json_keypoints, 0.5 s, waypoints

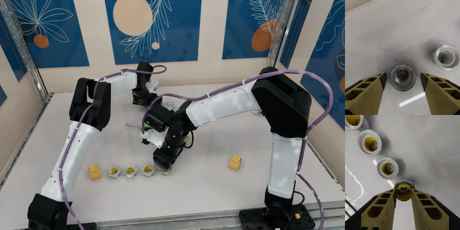R 209 3 52, 17 24 -95, 82 -57 0, 26. L 555 47 29, 44 -20 -88, -42 -91 0, 68. Camera -297 19 676, 77 -7 -64, -9 -100 0
{"right": {"points": [188.2, -26.8, 166.2, 189.7, 15.8, 51.7, 227.8, -10.6, 51.8]}, "left": {"points": [502.4, 71.2, 134.3, 536.5, 6.7, 29.4, 573.5, 86.6, 29.2]}}

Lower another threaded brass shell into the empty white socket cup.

{"right": {"points": [188.8, -25.2, 155.3, 189.4, 11.7, 39.3, 223.7, -12.0, 39.4]}, "left": {"points": [502.2, 70.7, 128.3, 536.2, 5.9, 23.5, 573.3, 86.1, 23.2]}}
